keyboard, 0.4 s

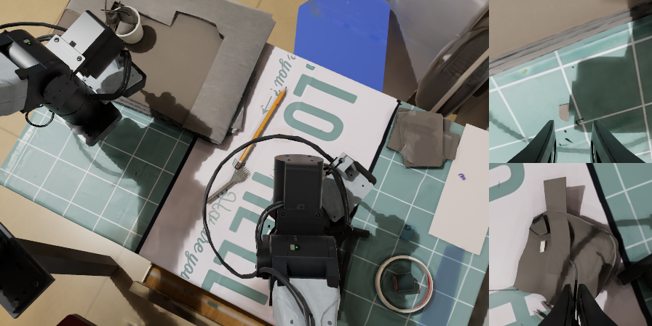R 113 760 116, 31 87 38, 73 3 -68, 6. L -229 782 252, 5 100 5, 72 0 -70, 26. Camera 826, 0 97 23, 100 0 0

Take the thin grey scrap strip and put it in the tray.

R> f10 w1 x3 L> d1 f9 w1 i1
